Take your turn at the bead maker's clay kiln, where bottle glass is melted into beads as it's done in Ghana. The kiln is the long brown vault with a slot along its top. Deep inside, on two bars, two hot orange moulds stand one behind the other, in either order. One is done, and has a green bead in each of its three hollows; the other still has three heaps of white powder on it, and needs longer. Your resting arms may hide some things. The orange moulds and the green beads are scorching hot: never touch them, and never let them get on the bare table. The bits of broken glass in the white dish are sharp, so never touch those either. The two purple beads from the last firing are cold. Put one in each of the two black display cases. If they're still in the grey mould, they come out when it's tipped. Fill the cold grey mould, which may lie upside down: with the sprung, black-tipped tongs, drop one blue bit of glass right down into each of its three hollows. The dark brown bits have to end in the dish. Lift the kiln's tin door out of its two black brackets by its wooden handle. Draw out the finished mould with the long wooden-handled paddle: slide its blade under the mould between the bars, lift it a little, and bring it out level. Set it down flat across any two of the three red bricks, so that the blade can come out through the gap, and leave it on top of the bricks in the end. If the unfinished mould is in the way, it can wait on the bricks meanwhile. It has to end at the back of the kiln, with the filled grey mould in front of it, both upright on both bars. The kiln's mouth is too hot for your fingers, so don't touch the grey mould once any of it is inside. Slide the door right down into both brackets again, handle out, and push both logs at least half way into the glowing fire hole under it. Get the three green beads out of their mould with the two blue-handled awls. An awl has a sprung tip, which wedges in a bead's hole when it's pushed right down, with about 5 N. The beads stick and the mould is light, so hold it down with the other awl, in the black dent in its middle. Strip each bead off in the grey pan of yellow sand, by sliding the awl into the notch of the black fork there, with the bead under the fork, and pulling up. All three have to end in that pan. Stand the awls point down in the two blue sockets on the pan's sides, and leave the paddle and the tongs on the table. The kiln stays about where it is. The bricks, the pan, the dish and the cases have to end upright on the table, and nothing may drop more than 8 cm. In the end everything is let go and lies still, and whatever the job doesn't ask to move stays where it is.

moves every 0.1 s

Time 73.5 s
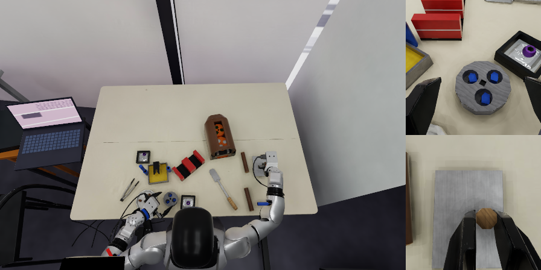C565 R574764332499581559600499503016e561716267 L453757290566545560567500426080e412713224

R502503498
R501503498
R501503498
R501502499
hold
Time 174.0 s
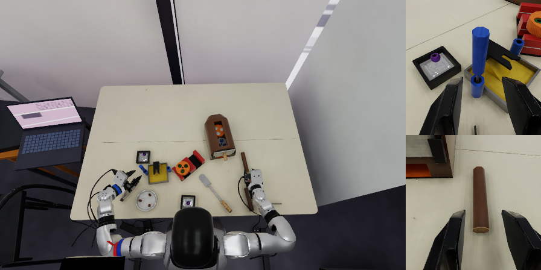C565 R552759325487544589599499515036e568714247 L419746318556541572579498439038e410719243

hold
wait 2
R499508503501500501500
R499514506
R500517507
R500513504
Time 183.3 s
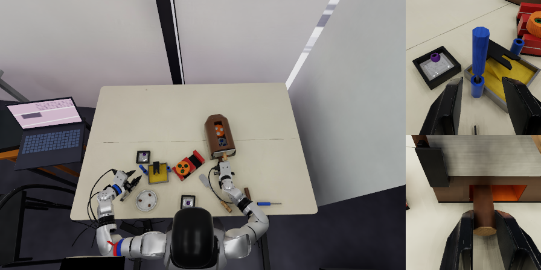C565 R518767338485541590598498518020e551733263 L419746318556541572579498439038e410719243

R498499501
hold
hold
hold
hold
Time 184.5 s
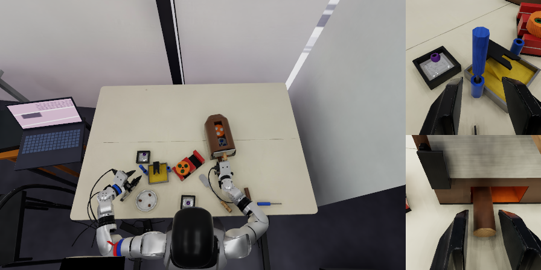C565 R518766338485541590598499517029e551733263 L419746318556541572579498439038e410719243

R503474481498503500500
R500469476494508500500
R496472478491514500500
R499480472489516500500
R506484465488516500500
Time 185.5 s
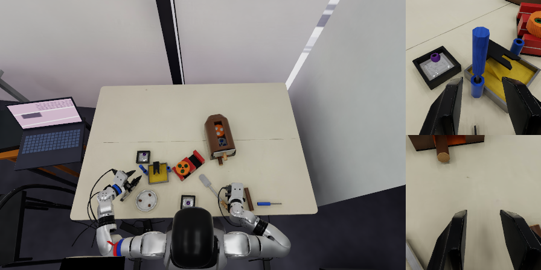C565 R534759303502558581600499498032e565719240 L419746318556541572579498439038e410719243

R531493461511489502500e510442447
R529491464513488503500e500450459
R532492467513489502500
R529492471512489500505
R526496472509491499505
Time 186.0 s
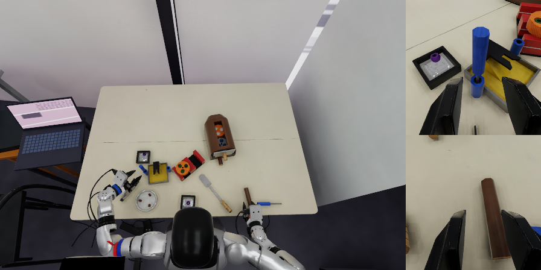C565 R548759285490548587599501511036e566700223 L419746318556541572579498439038e410719243

R519500476505493499500
R515503477502494499500
R508504484500497500500
R504504489
R501505491
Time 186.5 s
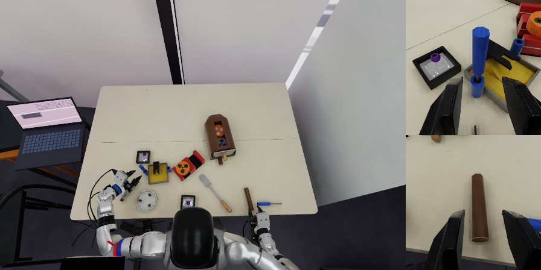C565 R553758280485542589599500517037e564699219 L419746318556541572579498439038e410719243

R500505492497500500500
R501505491497500500500
R500505492497500500500
R500504493
R500503496
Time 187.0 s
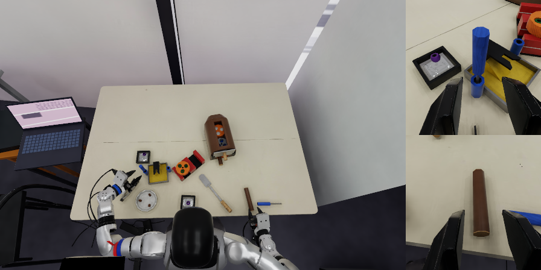C565 R553759279485544588599500517037e564699219 L419746318556541572579498439038e410719243

R500502497
hold
hold
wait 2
R500508503
R499514505
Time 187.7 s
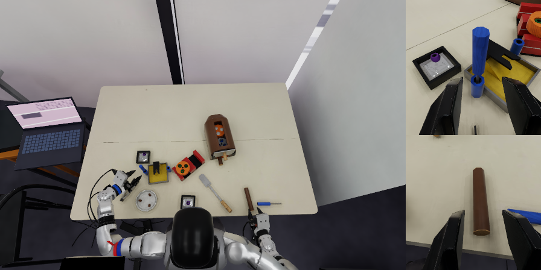C565 R552760279485543589599500517037e564700218 L419746318556541572579498439038e410719243

R499518505
R499515501497499499500
R499513500
R500511501
R500510502
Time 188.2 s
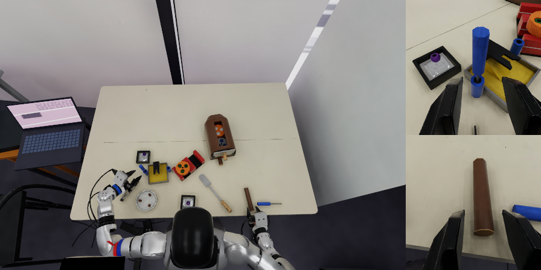C565 R552765281484544588599500517037e563706218 L419746318556541572579498439038e410719243

R500510501
R499509502
R499509502
R500507501
R500504500
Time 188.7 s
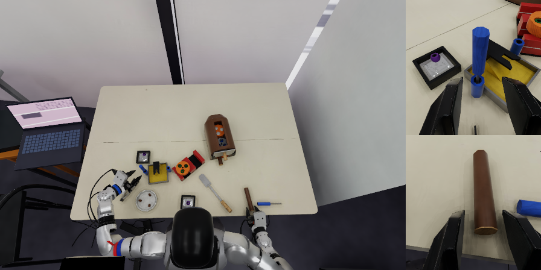C565 R552769281485545588599500517037e563710218 L419746318556541572579498439038e410719243

hold
R500500501500499500471
R500500501500499500471
R500500502500500500484
R500500502500500500489
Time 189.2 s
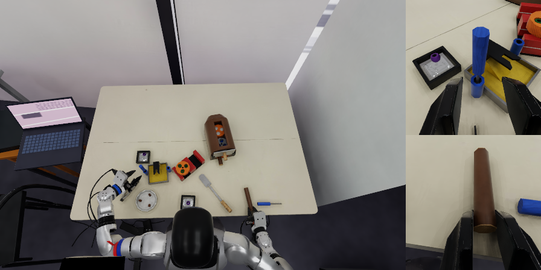C565 R552769281484545588598500518020e563709218 L419746318556541572579498439038e410719243

R500500501500500500489
R500500500500500500489
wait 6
R497490506
R493479512
R483482528501499500490
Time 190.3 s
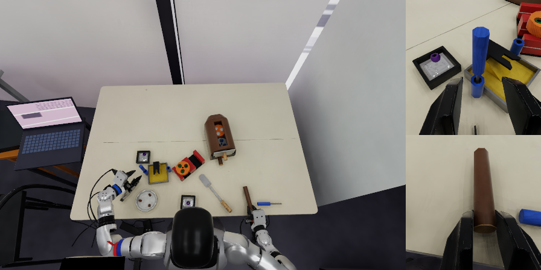C565 R550766284483546587598499520020e564708220 L419746318556541572579498439038e410719243

R476490541
R472499546501499501490
R471505542
R471506541497499501490
R471507540497498500490
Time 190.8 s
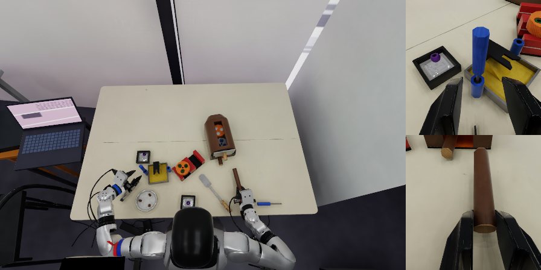C565 R538763306480542589597500522020e565718232 L419746318556541572579498439038e410719243

R475508535497498500490
R479508532
R485507524
R489504519
R495502510
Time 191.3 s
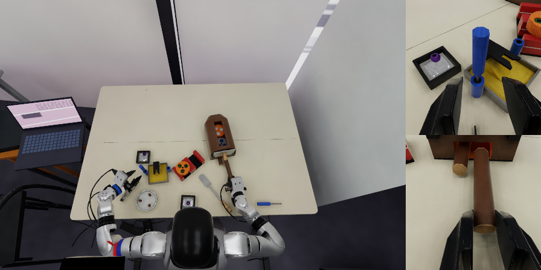C565 R529766318478545587597500524020e562728242 L419746318556541572579498439038e410719243

R498499506
R500496504
R500495504
R500494504
R500494505
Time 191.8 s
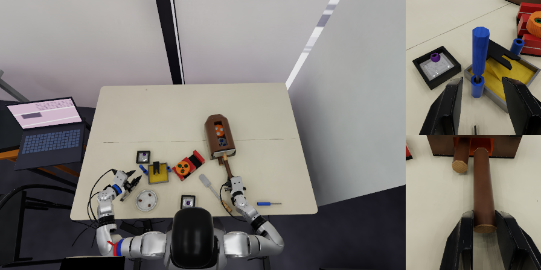C565 R529767318479546586597500524020e562728243 L419746318556541572579498439038e410719243

R499494504
R500495503
R500497502
R499498501
hold
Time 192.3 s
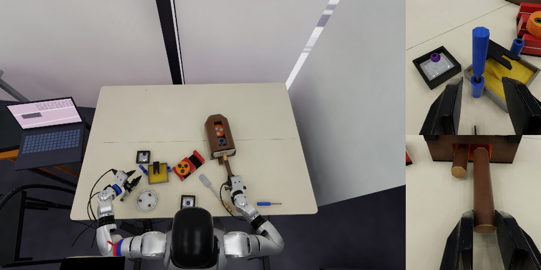C565 R529765319479544587597500523020e562728244 L419746318556541572579498439038e410719243

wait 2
R500503501
R500506502500499499490
R501508502
R500506500
R500504500
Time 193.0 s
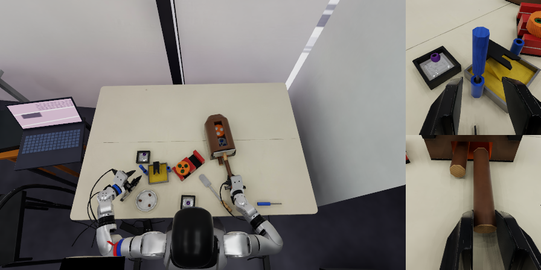C565 R529767320479544587597500523020e561729244 L419746318556541572579498439038e410719243

R499502502
R499502505
R499502506
R499504506
R499504506
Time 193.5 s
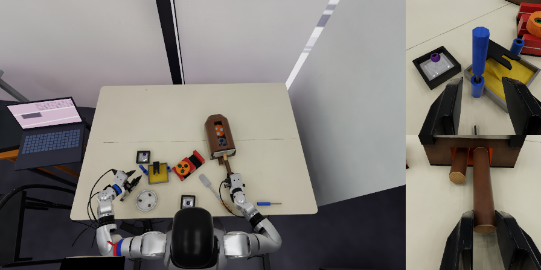C565 R529766323479544588597500523020e560730246 L419746318556541572579498439038e410719243

R498504506
R500500500500500500490
R500500500
hold
hold
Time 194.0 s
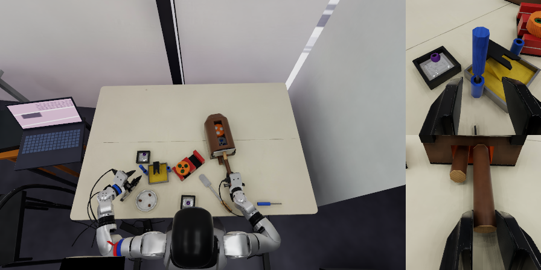C565 R529767323479544587597500523020e560730246 L419746318556541572579498439038e410719243

hold
hold
R501501497
R502501494499500499490
R502501492
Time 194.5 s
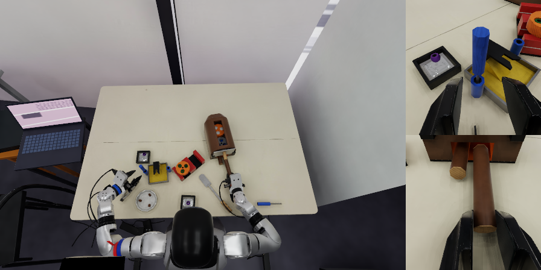C565 R529767322479544587597500523020e560730246 L419746318556541572579498439038e410719243

R503500492
R503501492
R503500492
R502499495
R502499497
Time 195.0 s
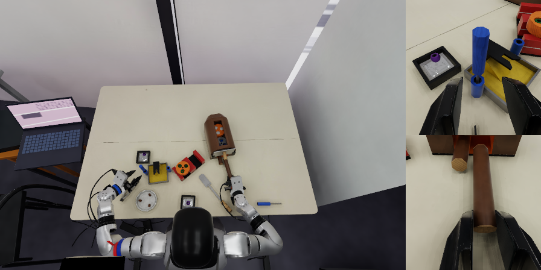C565 R529768319479545587597501524020e561729243 L419746318556541572579498439038e410719243

hold
hold
hold
hold
hold
hold
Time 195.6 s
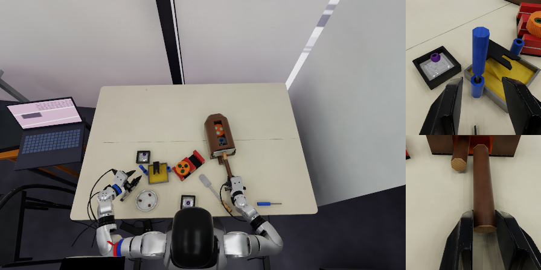C565 R530767319479545587597500524020e561729244 L419746318556541572579498439038e410719243

hold
R500500503496500498490
R499499506492500497490
R499501504493500498490
R499503499495500500490
R500503498
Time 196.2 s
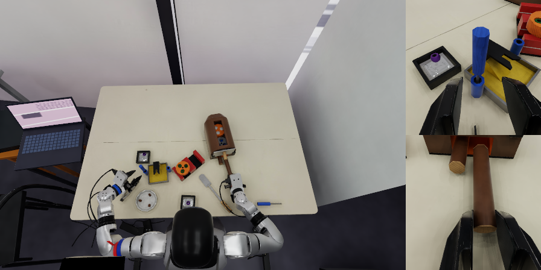C565 R530767321480550584597498524020e562728246 L419746318556541572579498439037e410719243

R499502502
R498502505
R498502507
R497503506
R497504506
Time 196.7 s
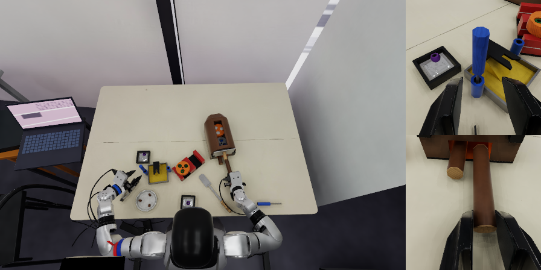C565 R529766323481550585597497524020e561728248 L419746318556541572579498439037e410719243

R497503506
R497503507
R497503507
R497504506
R497504506
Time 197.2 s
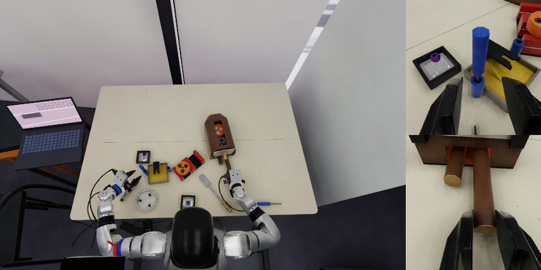C565 R529767327481550585597497523020e560729251 L419746318556541572579498439037e410719243

R496503506
R496502506
R497502506499499500490
R497502507
R497502507
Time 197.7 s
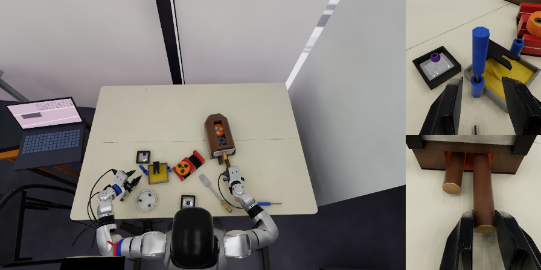C565 R529767330481550584597497524020e559730254 L419746318556541572579498439037e410719243

R496502507498499501490
R496502508
R497502507
R497502507499499501490
R497502507
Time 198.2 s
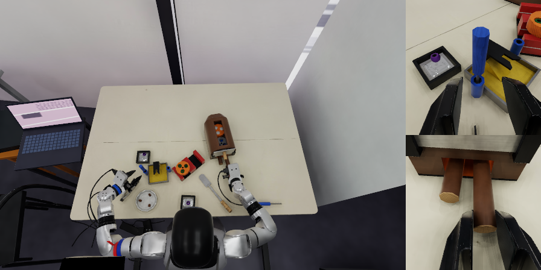C565 R528767333480551584597497524020e557730256 L419746318556541572579498439037e410719243

R496502507
R497501508499498500490
R497501508
R497501507
R497501507
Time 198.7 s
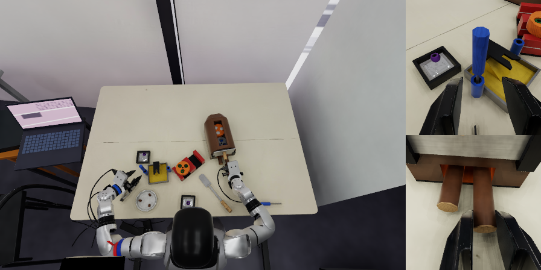C565 R527767336479551583597498526020e556730259 L419746318556541572579498439037e410719243

R496500508
R497500508
R497501508500499501490
R497501509
R496500509
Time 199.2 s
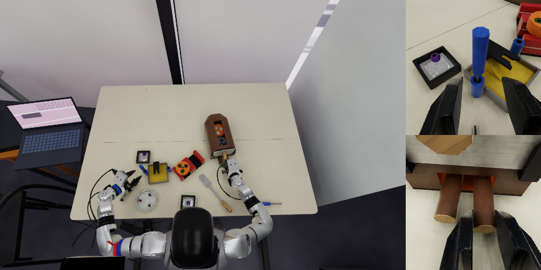C565 R527768339478551583597498526020e555731261 L419746318556541572579498439037e410719243

R497500505
R497500503
R497499502
R498499501
R497500501
R497499501
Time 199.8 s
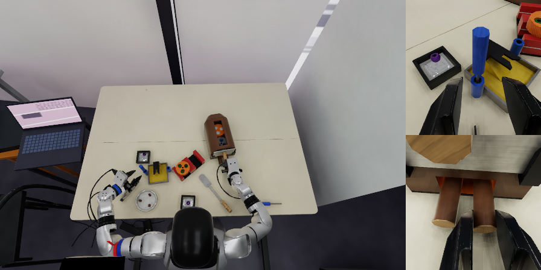C565 R527768340478551583596498526020e554731262 L419746318556541572579498439037e410719243

R498500501
hold
hold
hold
hold
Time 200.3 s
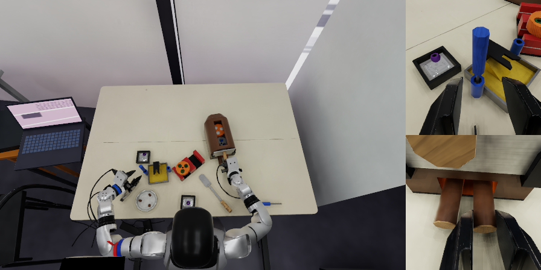C565 R526768340478551583596498527020e554731262 L419746318556541572579498439037e410719243

R499500500500499500514
R500500500500499500510
R500500500500500500506
hold
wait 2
R503487492499499499500
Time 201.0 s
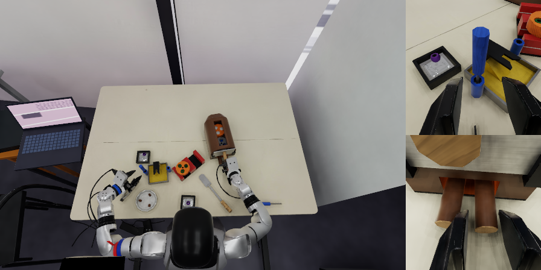C565 R526767340477551583596498528029e555729262 L419746318556541572579498439037e410719243

R506476483
R512475466491494497500
R515479456484489494500
R518487452478485491500
R516495451476483491500
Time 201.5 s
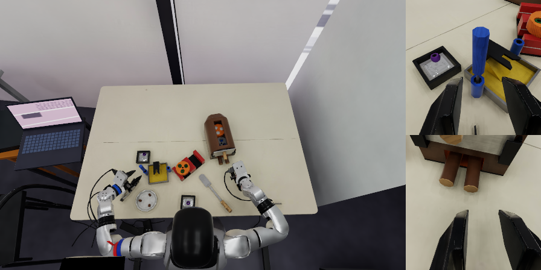C565 R535758324475568569591493540029e565716256 L419746318556541572579498439037e410719243

R520500454477483488500
R522502458478483486500
R523504463480483483500
R527506466482483481500
R529507468484482479500
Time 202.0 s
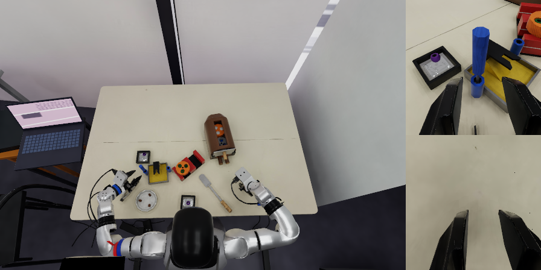C565 R543758307478590538574490566029e568702254 L419746318556541572579498439037e410719243

R531507470485482478500
R530507474486482477500
R531507475486482476500
R532507476487482476500
R533507476488482476500
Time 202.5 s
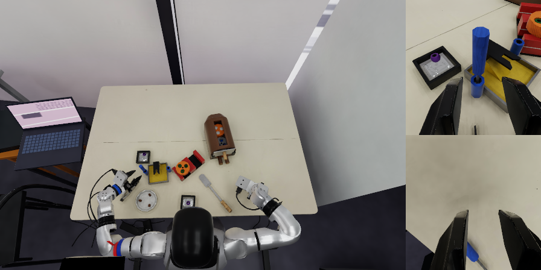C565 R554760296500599516546486588029e568698254 L419746318556541572579498439037e410719243

R532506477488482476500
R531505478489481476500
R531505478489481476500
R531505478489482477500
R525503483491485481500
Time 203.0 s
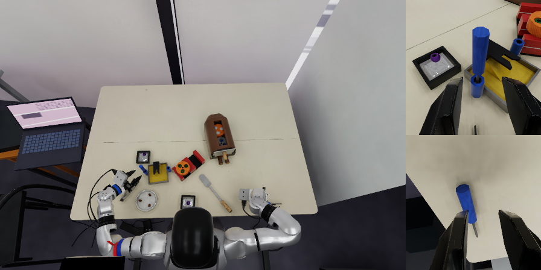C565 R565763287529596503514492599029e568697253 L419746318556541572579498439037e410719243

R521502486493489485500
R513501491496494491500
R509501495498498495500
R506501496
R505501496
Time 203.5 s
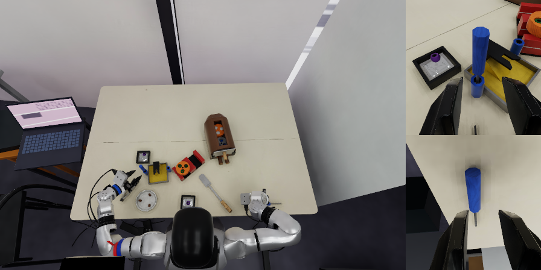C565 R568763285538593503505495600029e568697253 L419746318556541572579498439037e410719243

R505501496
R505501496
R504500497
R503500498
R502500499
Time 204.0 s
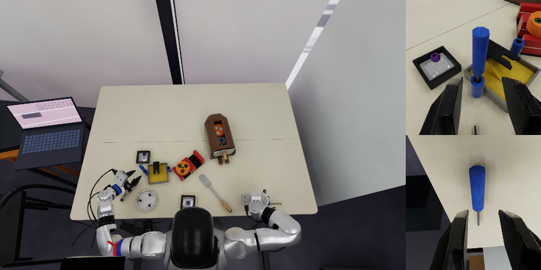C565 R569763284539592502505496600029e568697252 L419746318556541572579498439037e410719243

hold
hold
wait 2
R501506499 L504502506501499500500
R503512498500501501500 L507504511
R503514498 L509505513
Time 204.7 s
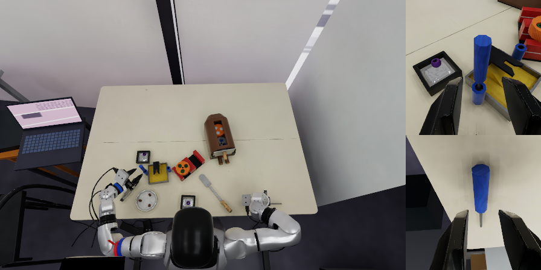C565 R571765284540592501507496600029e568698253 L420745321556539573580499440037e410720244

R501510499 L506506509
R499508500 L505507506
R499508500 L504506506
R500508499 L505505506
R500508499 L505504506
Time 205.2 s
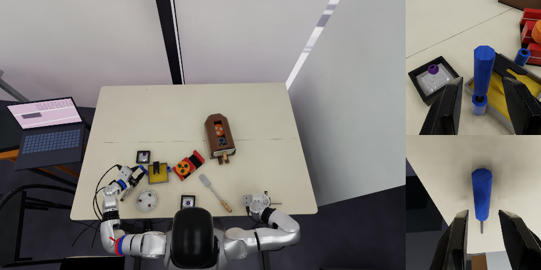C565 R572768284539592501507495600029e568699253 L423747324556539573580498440037e411721247

R500508499 L505505506
R499508499 L505504506
R499505499 L503503504
R498503499 L501503501
R498502499 L500502500
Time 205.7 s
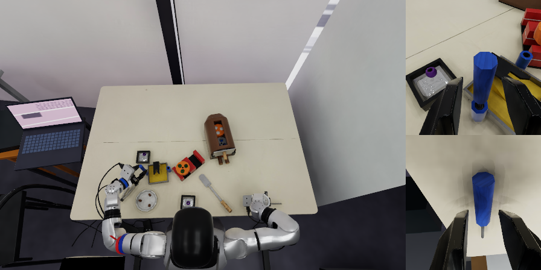C565 R572770284539592502507495600029e568700253 L424747326556540573580498440037e411722249

R498502499
R498502499500500501471 L500502500500500501463
R498501499500500501470 L500502500500500501463
R498501500500500500485 L501501500500500501478
R499501500500500500486 L501501500500500500487
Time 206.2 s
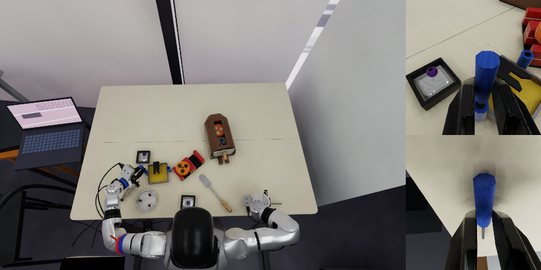C565 R572770284539592501507495600015e568701253 L424748326556540573580499440015e411722249

R499501500500500500486 L501501500500500500487
R499501500500500501486 L501501500500500500487
hold
hold
hold
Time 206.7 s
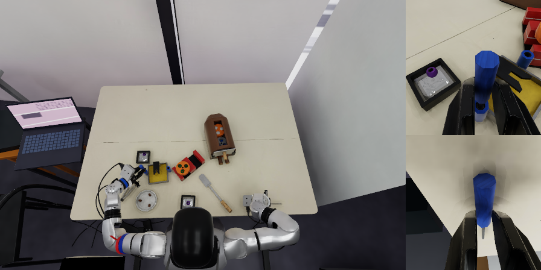C565 R572770284539592501508495600015e568700253 L424748326555540573580499440015e411722249

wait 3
R493488502500500503490 L500493500
R487476504499501507490 L500486499
R476474508499504514490 L500479499
R469480510499505518490 L500473501
R465486511499506521490 L500474501
